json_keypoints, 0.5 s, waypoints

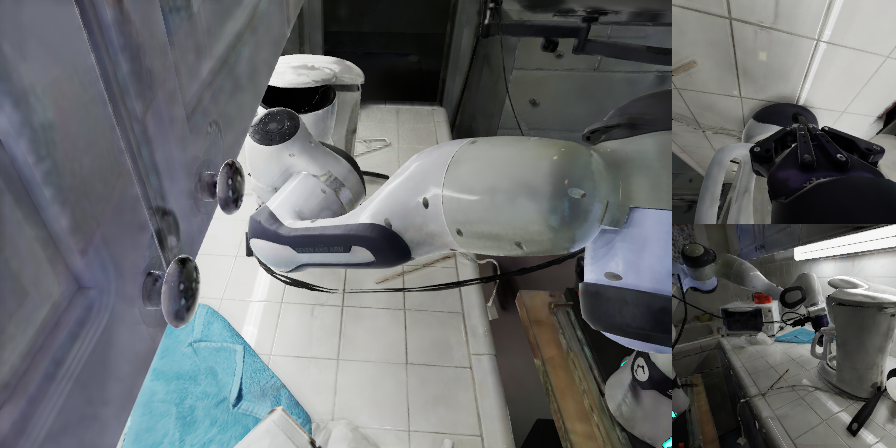R 634 -243 51, 5 -37 -93, 99 14 0, 0. Camera 516 431 681, 3 -75 -66, -100 -3 0
{"arm": {"points": [627.9, -198.6, 162.3, 623.7, -244.1, 50.9, 643.7, -241.2, 50.8]}}

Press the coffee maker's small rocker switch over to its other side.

{"arm": {"points": [629.1, -192.9, 174.2, 605.4, -240.7, 62.6, 665.0, -232.2, 62.5]}}
